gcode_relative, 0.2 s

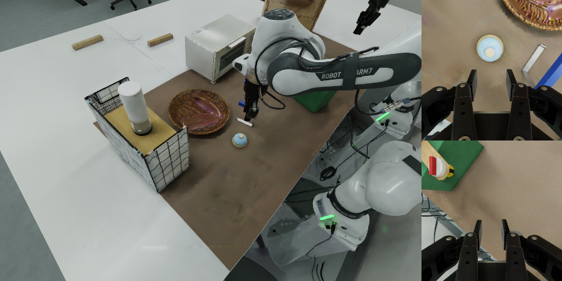R 381 -318 252, -2 42 -91, 51 -77 -37, 28. L 464 469 172, 0 -1 -100, 66 -75 0, 40. Camera 241 956 716, 35 -45 -82, -73 -68 6

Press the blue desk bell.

T1 G91 G1 X0.0 Y0.0 Z0.0 A0.0 B0.0 C0.0 S28.2
T2 G91 G1 X0.0 Y0.0 Z0.0 A0.0 B0.0 C0.0 S40.4
